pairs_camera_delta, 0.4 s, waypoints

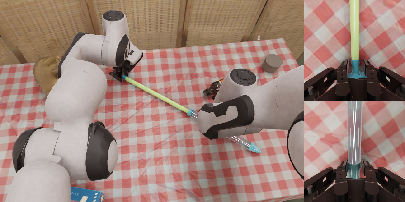R 244 97 943, -1 50 87, -54 73 -42, 32. L -124 -111 1064, -1 50 87, -54 72 -42, 32. Camera 891, 0 -50 -87

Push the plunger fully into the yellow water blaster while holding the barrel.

R: position x=+1 y=+0 z=+3 rotation rx=-0.2 ry=+0.6 rz=-0.1 grip=-31 | L: position x=+0 y=-2 z=+0 rotation rx=+0.2 ry=+0.1 rz=+0.1 grip=-31
